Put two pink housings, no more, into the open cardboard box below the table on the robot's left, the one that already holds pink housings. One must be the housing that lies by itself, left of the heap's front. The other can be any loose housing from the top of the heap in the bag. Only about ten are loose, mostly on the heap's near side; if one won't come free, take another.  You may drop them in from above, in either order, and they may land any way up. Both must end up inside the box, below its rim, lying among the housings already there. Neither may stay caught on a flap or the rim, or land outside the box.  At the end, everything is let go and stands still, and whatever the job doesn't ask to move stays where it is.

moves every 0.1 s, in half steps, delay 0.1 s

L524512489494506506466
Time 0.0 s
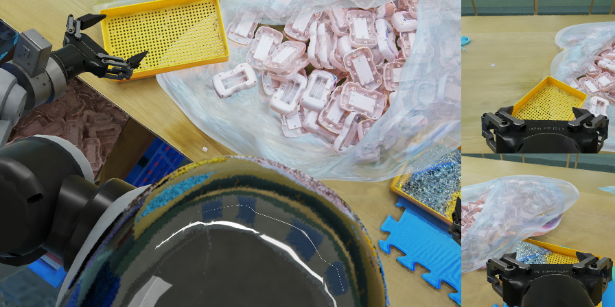C580 R611722273516559579598501479102e540681146 L456724349553559561575501434102e391673217

L546522480491510512466
L565518476490514515474
L565518474489514513492e447490574
L565518476489514513500e404436621
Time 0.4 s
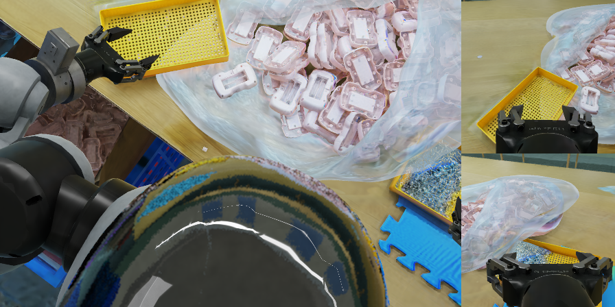C580 R611722273516559579598501479102e540681146 L464728345550568553571502430069e385672225

L561528469488516516500
L557532467488516516500
L557532467487516514500e449428687
L556534469486516517500e475442693
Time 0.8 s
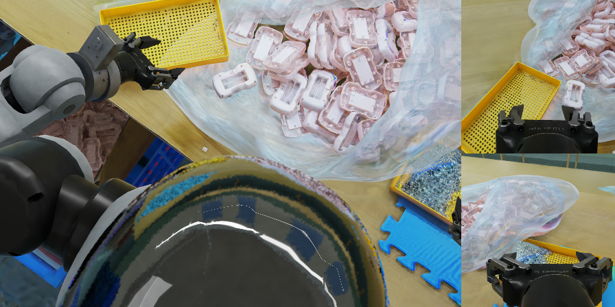C580 R611722273516559579598501479102e540681146 L476734340548577542565502424069e370660254

L554536473488516516500
L529522486494508510500
L520524491494506510500e516460610
L526528488491508509500e527462620
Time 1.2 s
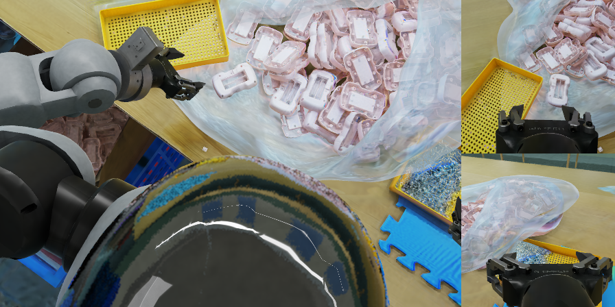C580 R611722273516559579598501479102e540681146 L485739335544584532558501419069e368654283

L522526495496510509500
L512516498497504506500
L514512497497502504500e516508534
L512514498498504505500e518496545
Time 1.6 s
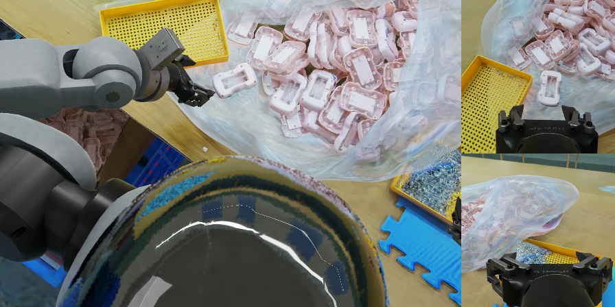C580 R611722273516559579598501479102e540681146 L490744333541587527554500416069e372653298

L510516497496504505500
L509512500
L507512501497502504500
L507510496e515496533
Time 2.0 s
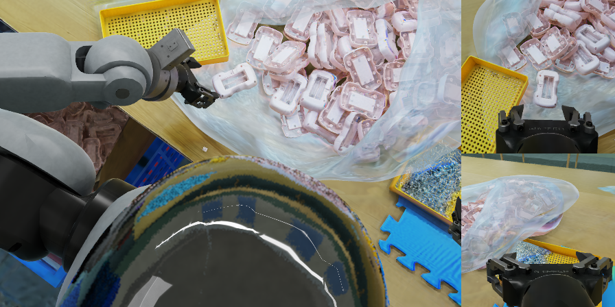C580 R611722273516559579598501479102e540681146 L492746332540589524552500415069e375653304

L505508502500502504500
L504510500498502505500
L507508501
L502504504
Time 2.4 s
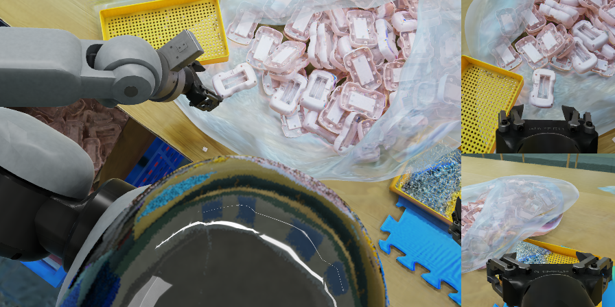C580 R611722273516559579598501479102e540681146 L493748331537590522551500414069e378653309

hold
hold
hold
L506516506
L509528509
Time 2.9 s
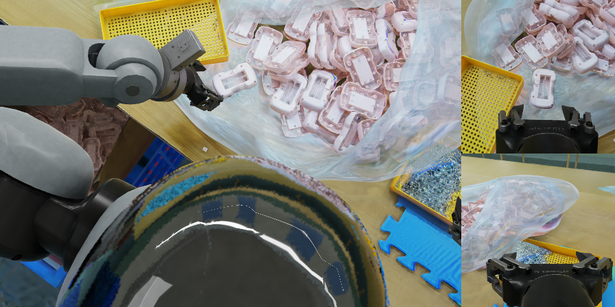C580 R611722273516559579598501479102e540681146 L494748332537590522551500414069e379654310

L509530509
L506518506
L505514504e508496514
L505514504e510494518
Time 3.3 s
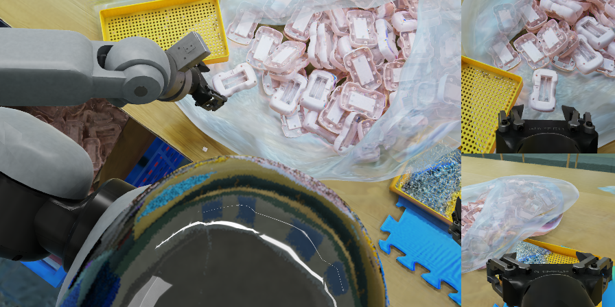C580 R611722273516559579598501479102e540681146 L496753333537590522551500414069e381658311

L501514506
L501512506
L507510505
L507512505
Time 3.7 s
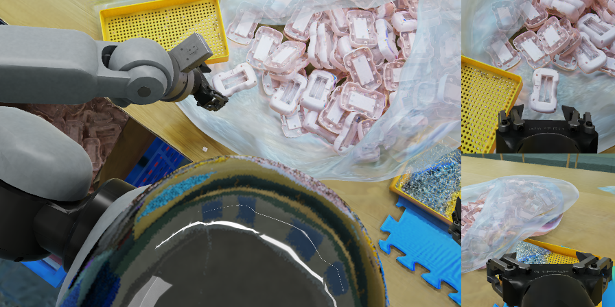C580 R611722273516559579598501479102e540681146 L496756333537590522551500414069e382658313

L505512504e509494516
L502508504e507486517
L497502504
L497502504
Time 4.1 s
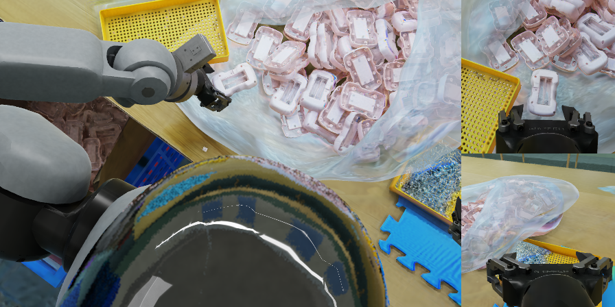C580 R611722273516559579598501479102e540681146 L497757334537590522551500414069e384658315

hold
hold
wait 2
L498500501500498500460
L498500501500498500460
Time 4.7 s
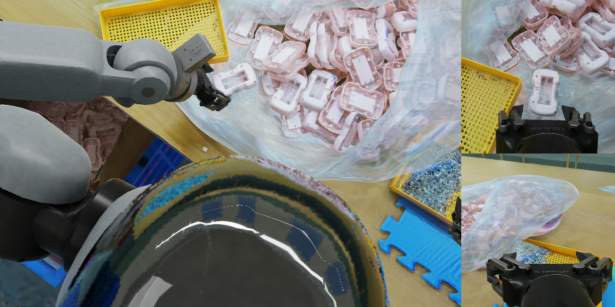C580 R611722273516559579598501479102e540681146 L497757334537590522551500414064e384658315

L499500498500500500460
L499500498500500500463
L499500498500500500463
L499500498500500500463
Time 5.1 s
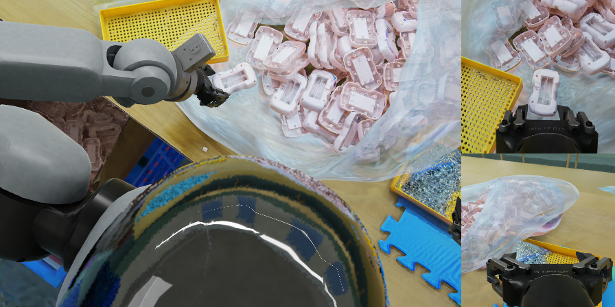C580 R611722273516559579598501479102e540681146 L497757334537590523551500414053e384657315

L497480495
L494460489
L490428482499498498490
L485404476497494499490
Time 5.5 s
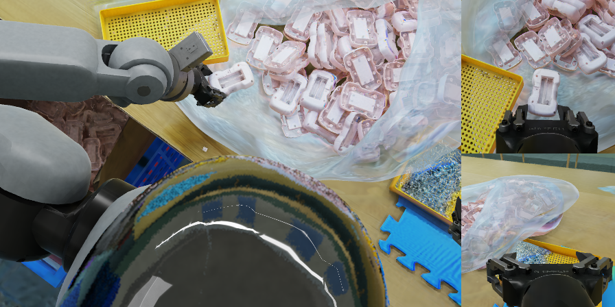C580 R611722273516559579598501479102e540681146 L495753333536591522552500415053e382654314

L469416481498490501490
L460438485497488504490
L443468492496484505490
L438480499496484502490
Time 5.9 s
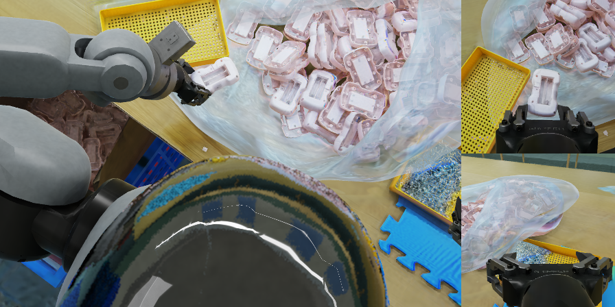C580 R611722273516559579598501479102e540681146 L487739330532592523560499420053e377640310

L429494495496484505490
L429498495496484505490
L431500494493484504490
L427500496494484506490
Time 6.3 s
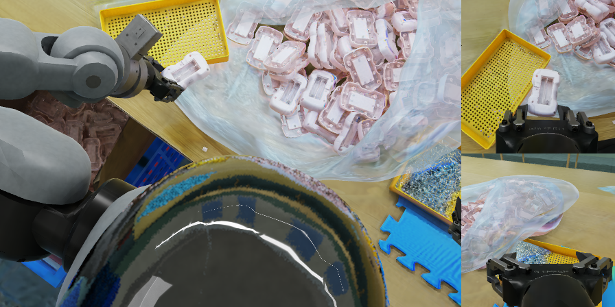C580 R611722273516559579598501479102e540681146 L473738330527593524569498428053e373624303

L427500496496484505490
L426500495493482504490
L428502494494482506490
L427502499496482505490
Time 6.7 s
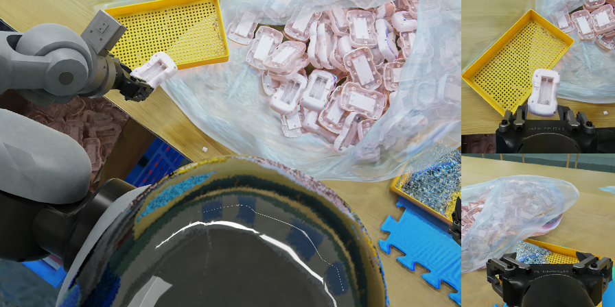C580 R611722273516559579598501479102e540681146 L458737329521595523577498437053e372609296

L425502495494482506490e521428480
L421502497494482506490e524430485
L425504495496484505490
L422504495497482506490
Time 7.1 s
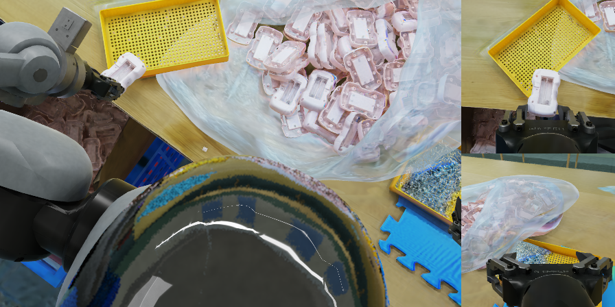C580 R611722273516559579598501479102e540681146 L444738328516596521585498447053e376596291

L423504492495482507490
L425504491494482506490
L424504489497490504490
L423504487
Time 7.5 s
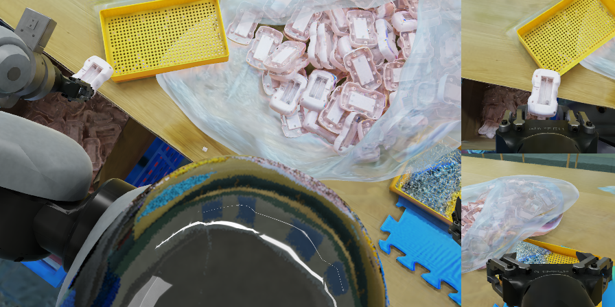C580 R611722273516559579598501479102e540681146 L429738326510597520590499456053e379588287

L423514485
L425522488e516482512
L430534488e508500523
L432542489
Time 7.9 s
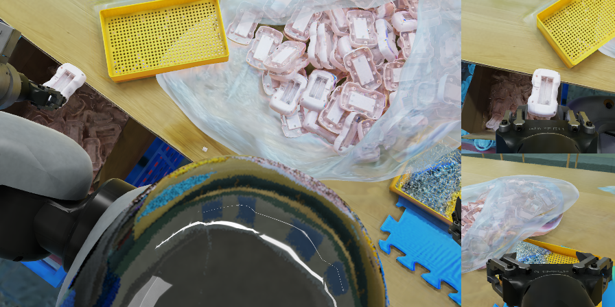C580 R611722273516559579598501479102e540681146 L415741323510597520590500457053e382583286

L447554490
L452560492
L462566493
L466568496
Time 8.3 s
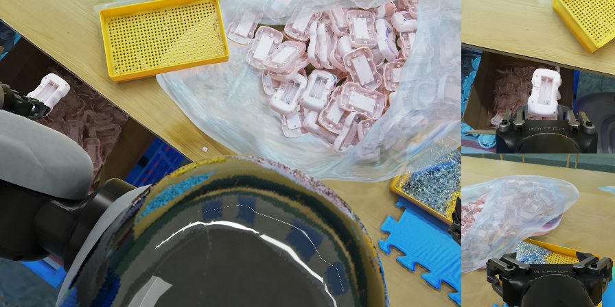C580 R611722273516559579598501479102e540681146 L406752321510598520590500457053e379590292

L474570498
L477572499
L481574499
L479574500
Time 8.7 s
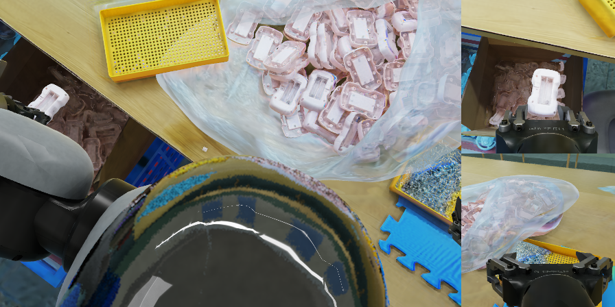C580 R611722273516559579598501479102e540681146 L402766321510598520590500457053e376602298

L480568502
L482556501
L487546500
L491528500
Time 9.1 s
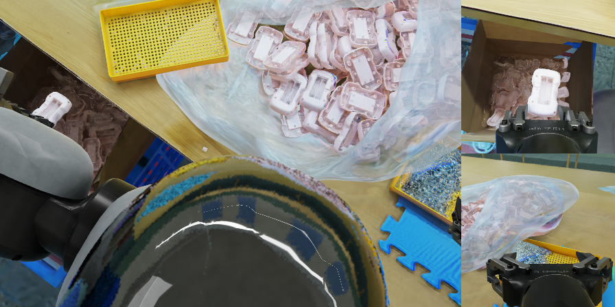C580 R611722273516559579598501479102e540681146 L399778320510598520590500457053e374614302

L492522502
L492522502
L495524498
L496520500
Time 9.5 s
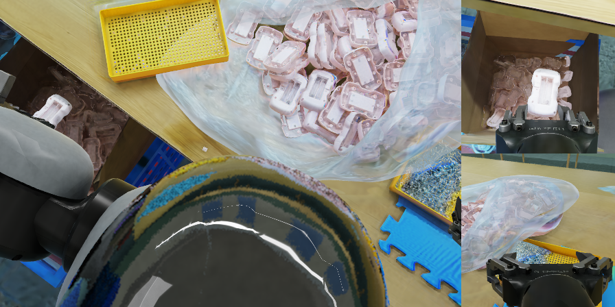C580 R611722273516559579598501479102e540681146 L398783321509598520590500457053e374618304

L496518500
L496516500
L497514499
L497514499
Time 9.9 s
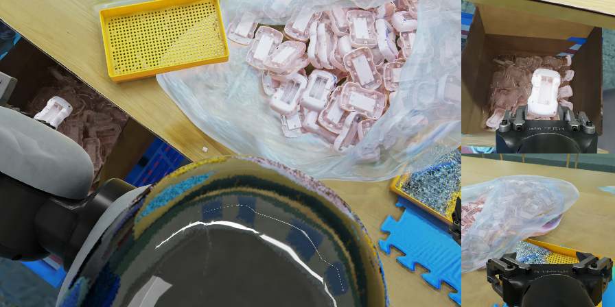C580 R611722273516559579598501479102e540681146 L397786320509598520590500457053e374621305

L497514499
L497510499
L500504500
hold
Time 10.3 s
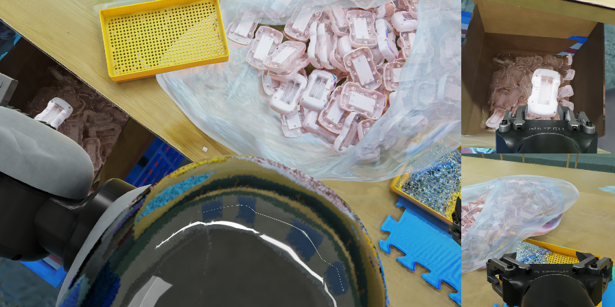C580 R611722273516559579598501479102e540681146 L397787320509598520590500457053e374623305

hold
L500502500500500500521
L500502500500500500521
L500502500500500500519
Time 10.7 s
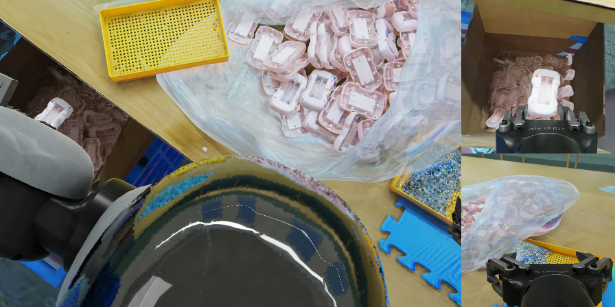C580 R611722273516559579598501479102e540681146 L397787320509598520590500457060e374623305

L500502500500500500506
hold
hold
hold
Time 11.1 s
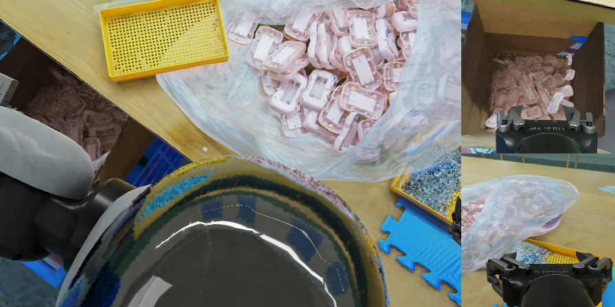C580 R611722273516559579598501479102e540681146 L397788320509598520590500457072e374623305

hold
hold
hold
hold
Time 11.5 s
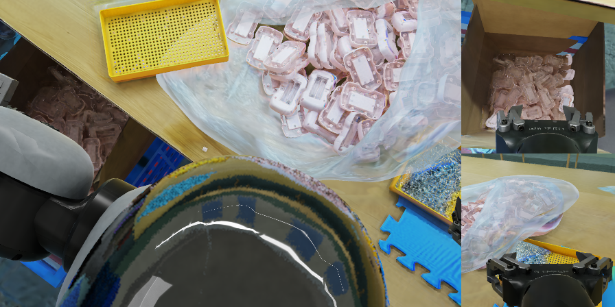C580 R611722273516559579598501479102e540681146 L397788320509598520590500457072e374623305

L504474500
L512450500
L523418501
L537400501
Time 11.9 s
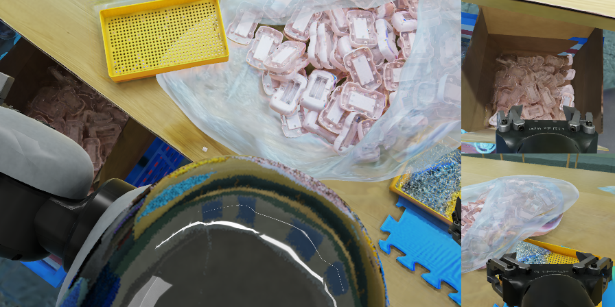C580 R611722273516559579598501479102e540681146 L397781320508598520590501457072e374617303

L540390499503502496500
L545390498
L551400497e532404476
L558406502e536412478
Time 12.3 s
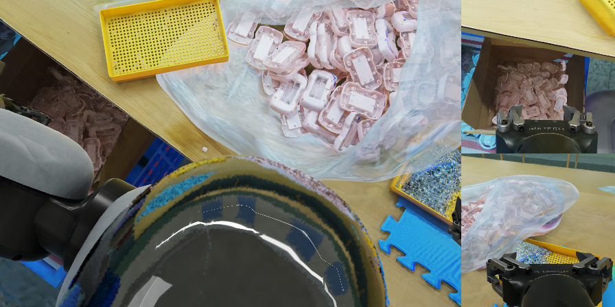C580 R611722273516559579598501479102e540681146 L402760321509597521590501457072e377598297

L563426498
L562440501
L565454503
L569458506501502497500
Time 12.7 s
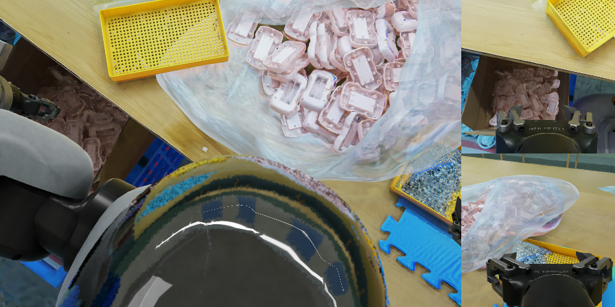C580 R611722273516559579598501479102e540681146 L412747322509597521590501457072e382586292

L575468507
L576474511
L581484511503504496500
L584488509503504496500
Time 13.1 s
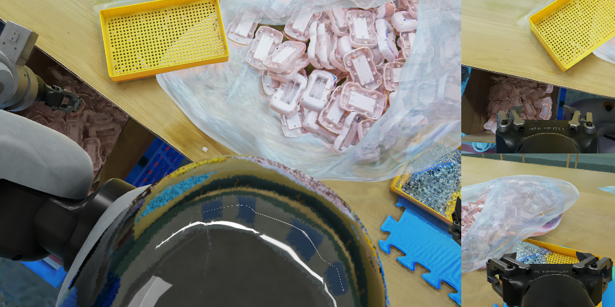C580 R611722273516559579598501479102e540681146 L424741324509597521590501457072e382585291

L583494505
L583494510e484548529
L583496510e484556534
L579496507
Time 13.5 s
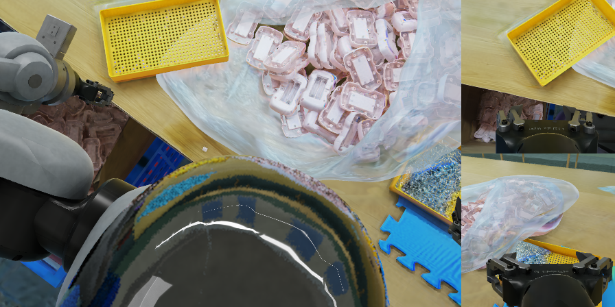C580 R611722273516559579598501479102e540681146 L439740327510597522590501457072e378595295

L579496507
L580496509
L581496511503504496500
L580494509503504496500
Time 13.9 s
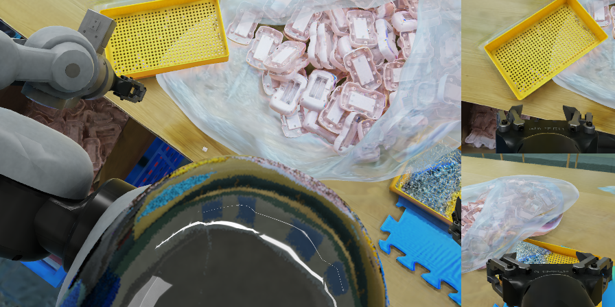C580 R611722273516559579598501479102e540681146 L453741329510597522590501457072e374612302

L578494505
L580494504
L578496505
L576496506
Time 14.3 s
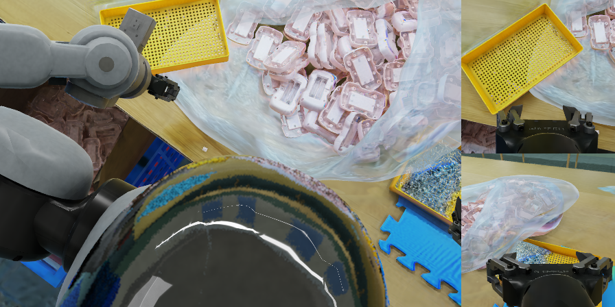C580 R611722273516559579598501479102e540681146 L468740329510597522590500456072e375636308

L574496503
L575496500503502496500
L575496496
L573498492
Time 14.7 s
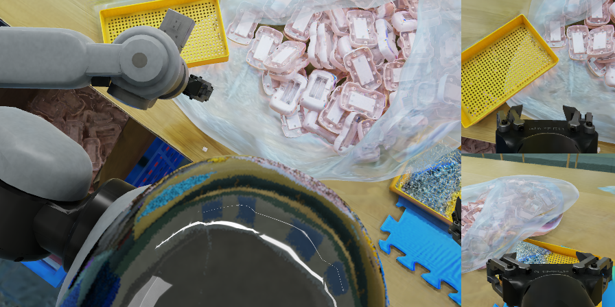C580 R611722273516559579598501479102e540681146 L483740329511597523589500455072e384660314

L572498490
L571498489e577496583
L569498492e583470594
L569500492
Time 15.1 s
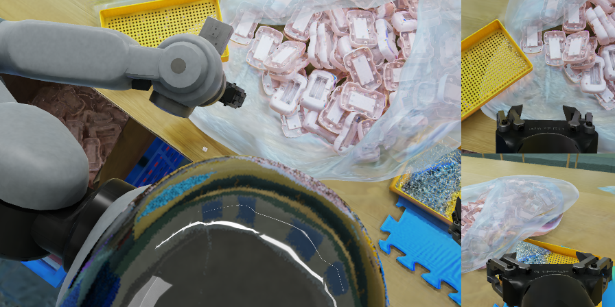C580 R611722273516559579598501479102e540681146 L498740326512597522589499455072e399669325

L569502492503504501500
L569504492
L562506493
L552506495
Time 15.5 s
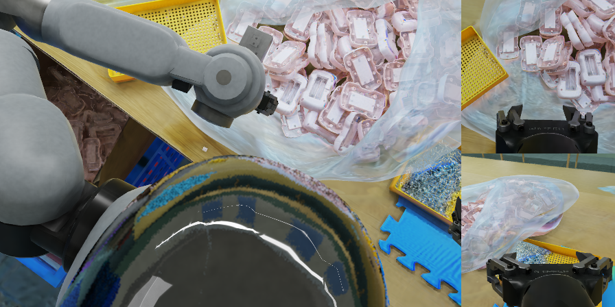C580 R611722273516559579598501479102e540681146 L512741323513597523589499454072e417666339

L540504499
L523502501
L519502501e529470520
L521502500e533464523
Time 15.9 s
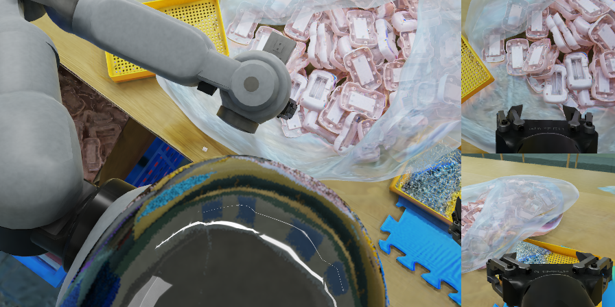C580 R611722273516559579598501479102e540681146 L519742322512597523589500454072e428664343

L524498503
L519500501
L513502500e525468516
L513500502e527456520
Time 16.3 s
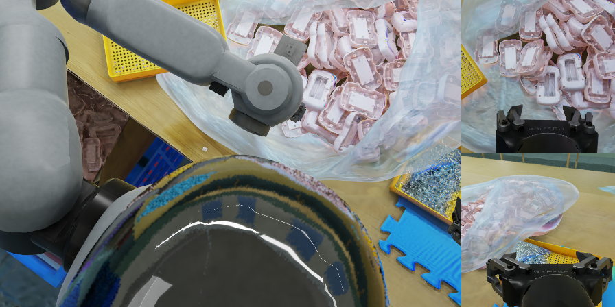C580 R611722273516559579598501479102e540681146 L523742321512597523589500454072e433660346

L514498504
L513500502
L512500500e523466513
L507500501e517466511
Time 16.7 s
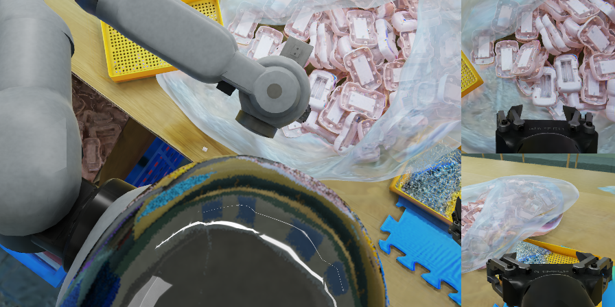C580 R611722273516559579598501479102e540681146 L525743320512597523589500454072e438656349

L504496507
hold
L502498504
L502498504
L502498504
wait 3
L503518505502500499500
L507532508
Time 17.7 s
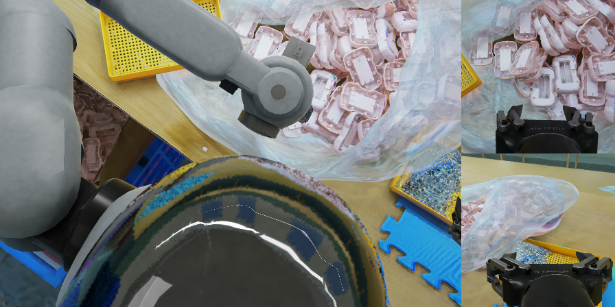C580 R611722273516559579598501479102e540681146 L526743321513596524589500454072e440652350

L501538502e516490505
L502522499e520474507
L503514505
L504516503
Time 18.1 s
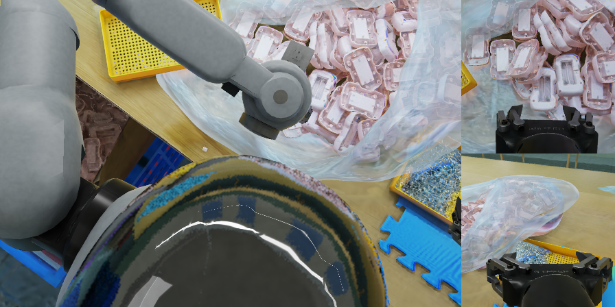C580 R611722273516559579598501479102e540681146 L526748322513596524589500454072e442650351

L503518501502502499500
L502518499e518482504
L503516496e522476506
L505510504
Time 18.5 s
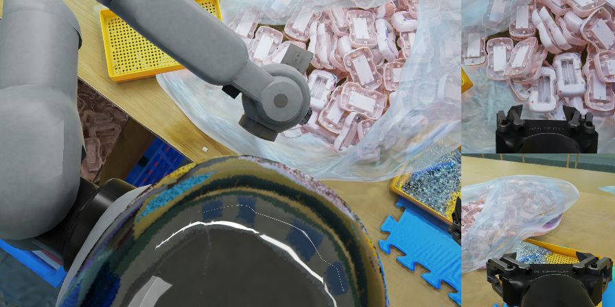C580 R611722273516559579598501479102e540681146 L527752323514596525588500453072e444649351

L501512502
L502512499
L501508497e511492503
L500504496e511490503
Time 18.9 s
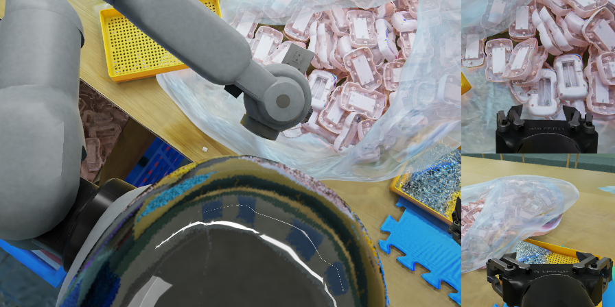C580 R611722273516559579598501479102e540681146 L527754323513596525588500453072e446648351

hold
hold
L503500496
L503500496
hold
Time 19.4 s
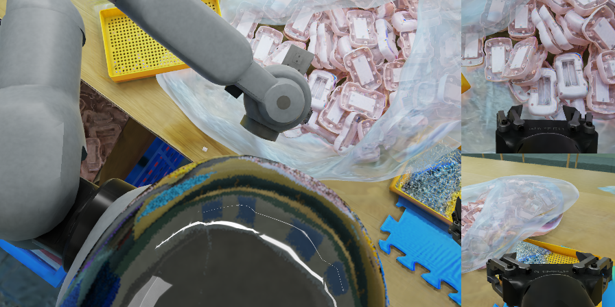C580 R611722273516559579598501479102e540681146 L527754323513596525588500453072e447647352

hold
hold
L500500500500500500460
L500500500500500500460
L500500500500500500460
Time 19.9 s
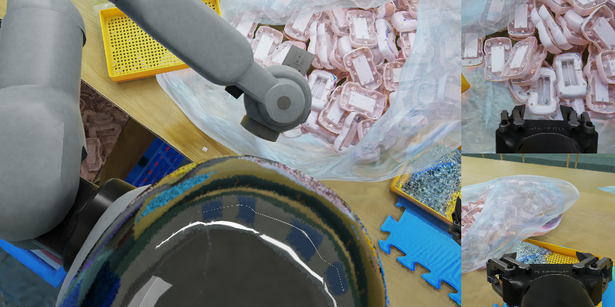C580 R611722273516559579598501479102e540681146 L527754323513596525588500453057e447647352

L500500500500500500464
L500500500500500500464
L500500500500500500464
L492498489
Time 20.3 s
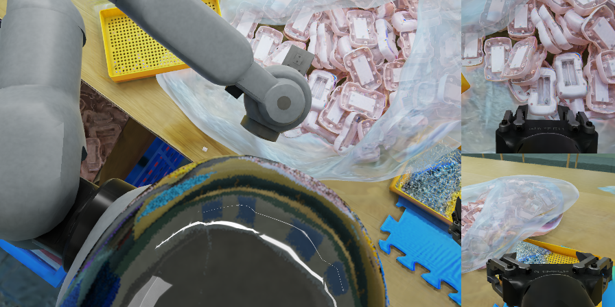C580 R611722273516559579598501479102e540681146 L527754323513596525588500453052e447647352

L483494477
L471490463
L464488458
L450478470e474472503
